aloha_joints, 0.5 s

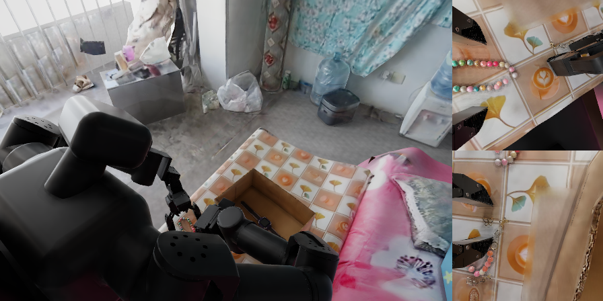R joints -60 -38 103 -113 -135 11 -70, 244 -73 16, 0 0 -100, 12 -99 0, 22. L joints -44 49 -84 -113 -3 32 -53, 271 76 12, -16 -37 -92, -91 40 0, 60. Camera -53 -360 963, 57 43 -70, 60 -80 0
[-0.769, 0.850, -1.461, -1.977, -0.061, 0.553, -0.929, 0.73, -1.043, -0.670, 1.800, -1.968, -2.351, 0.193, -1.227, 0.27]

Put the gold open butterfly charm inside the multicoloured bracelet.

[-0.769, 0.850, -1.461, -1.981, -0.061, 0.554, -0.930, 0.72, -1.040, -0.663, 1.802, -1.959, -2.347, 0.193, -1.224, 0.26]
